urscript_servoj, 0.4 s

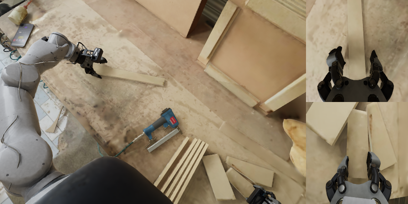R joints 35 -34 -76 -76 -57 -37 -35, 411 -374 27, 13 57 -81, 99 -3 14, 54. L joints 20 -23 16 -36 77 -51 61, 402 538 22, 38 -60 -71, -88 -46 -8, 78. Camera 205 4 915, 25 22 -94, 66 -75 0
servoj([0.6058, -0.5899, -1.3327, -1.3319, -0.9945, -0.6494, -0.6192]) # right
rq_move(142) # right
servoj([0.3457, -0.4100, 0.2744, -0.6303, 1.3428, -0.8891, 1.0617]) # left
rq_move(91) # left

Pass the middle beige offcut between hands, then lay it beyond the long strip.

servoj([0.9197, -0.5470, -1.4067, -1.4309, -0.9989, -0.8403, -0.5648]) # right
rq_move(227) # right
servoj([0.0268, -0.1774, 0.3600, -1.0468, 1.2457, -1.0006, 0.7761]) # left
rq_move(89) # left
